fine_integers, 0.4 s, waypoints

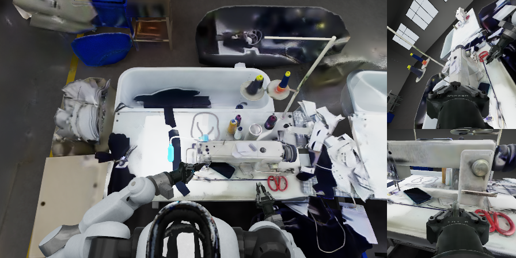R 286 -339 33, 93 16 -34, 17 -98 1, 16. L 316 -55 303, 45 -79 -41, -71 -5 -70, 0. Camera 7 -23 1416, 39 1 -92, 0 -100 -1
28565,-33895,3298,-24927,-2277,-17431,1606,31595,-5498,30265,14615,-20972,16551,0

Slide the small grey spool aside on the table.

26254,-31726,2822,-24903,-2170,-17461,1064,31599,-5495,30287,14625,-20965,16529,0
